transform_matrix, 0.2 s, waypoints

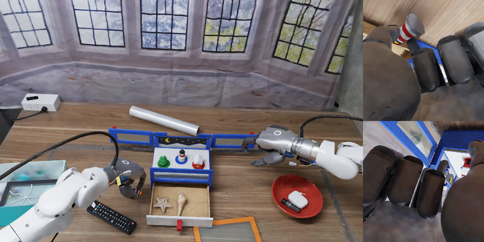R 606 -216 152, 23 34 -91, -80 -47 -37, 34, tips -50 -139 237, -46 -183 236, -17 -140 136, 2 -141 135, 18 -144 125. L 511 146 79, 1 0 -100, 99 -14 1, 14, tips -55 153 224, -56 177 225, -28 144 137, -6 148 132, 11 151 128. Camera -40 31 918, 72 -2 -69, 0 -100 3
right matrix: 0.552 -0.802 0.227 0.606 -0.817 -0.468 0.336 -0.216 -0.164 -0.371 -0.914 0.152; gripper: 0.034; thumb: -0.050 -0.139 0.237; index: -0.046 -0.183 0.236; middle: -0.017 -0.140 0.136; ring: 0.002 -0.141 0.135; little: 0.018 -0.144 0.125
left matrix: 0.139 0.990 0.005 0.511 0.990 -0.139 0.001 0.146 0.002 0.005 -1.000 0.079; gripper: 0.014; thumb: -0.055 0.153 0.224; index: -0.056 0.177 0.225; middle: -0.028 0.144 0.137; ring: -0.006 0.148 0.132; little: 0.011 0.151 0.128

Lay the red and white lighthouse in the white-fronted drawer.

right matrix: 0.553 -0.802 0.226 0.606 -0.817 -0.468 0.337 -0.216 -0.164 -0.371 -0.914 0.151; gripper: 0.036; thumb: -0.049 -0.139 0.236
left matrix: 0.145 0.989 0.001 0.503 0.989 -0.145 -0.015 0.123 -0.015 0.003 -1.000 0.080; gripper: 0.006; thumb: -0.056 0.152 0.225; little: 0.011 0.152 0.128
